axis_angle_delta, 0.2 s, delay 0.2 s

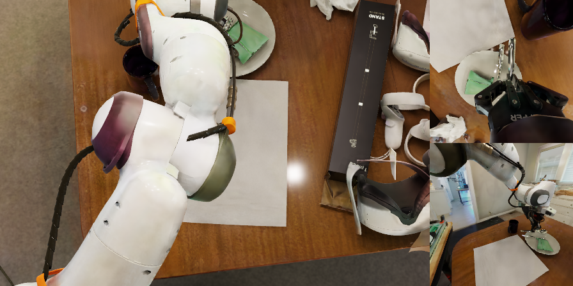R 722 -148 63, -3 3 -100, 44 90 2, 11. Camera 15 -216 1390, 31 1 -95, 4 -100 0

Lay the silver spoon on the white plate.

position: 0.8 -0.5 -2.3; rotation: -0.88 0.25 0.40 1.2; gripper: 0.0
